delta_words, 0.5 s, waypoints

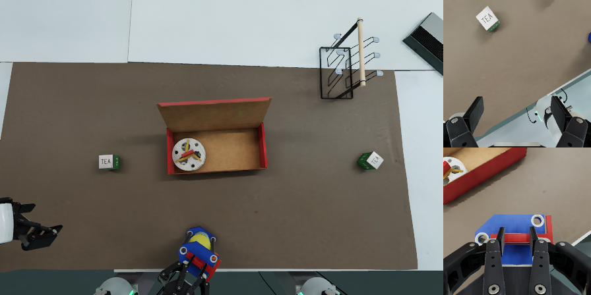R -49 639 -223, 36 81 46, 83 -5 -55, 36. L -417 579 -93, 6 100 -4, 83 -7 -55, 88. Camera 882, 2 99 15, 100 -2 0

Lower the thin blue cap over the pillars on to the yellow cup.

R left 2 down 24 away 1 ccw 1 tipleft 1 close 36
